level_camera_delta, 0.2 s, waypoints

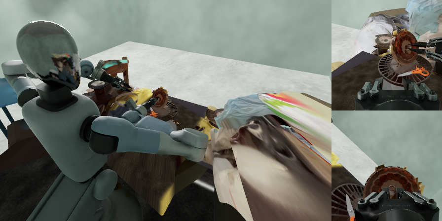R -57 620 1001, 40 12 91, 71 -66 -23, 14. L -235 600 1078, 87 50 -2, -2 0 -100, 42. Camera 841, 0 58 81, 100 0 0

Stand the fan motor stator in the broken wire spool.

R502489500503501499486 L500500500500500500499
